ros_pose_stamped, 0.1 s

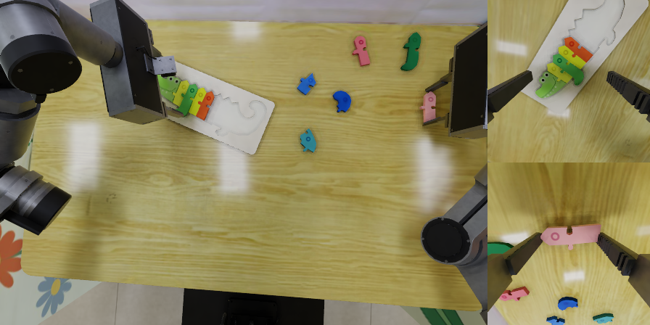R 465 -342 37, 0 0 -100, -100 5 0, 66. L 458 174 100, 5 -17 -98, -96 -26 0, 92. Camera 294 -5 626, 6 6 -100, 6 -100 -6
right_pose: {position: {x: 0.4653, y: -0.3416, z: 0.0370}, orientation: {x: 0.690, y: -0.724, z: 0.002, w: 0.001}}
right_gripper: {position: 0.0659}
left_pose: {position: {x: 0.4577, y: 0.1736, z: 0.0998}, orientation: {x: 0.791, y: -0.605, z: 0.072, w: 0.053}}
left_gripper: {position: 0.0920}

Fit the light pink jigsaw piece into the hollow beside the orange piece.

right_pose: {position: {x: 0.4613, y: -0.3157, z: 0.0380}, orientation: {x: 0.686, y: -0.728, z: 0.002, w: 0.003}}
right_gripper: {position: 0.0258}
left_pose: {position: {x: 0.4567, y: 0.1753, z: 0.0980}, orientation: {x: 0.794, y: -0.602, z: 0.070, w: 0.052}}
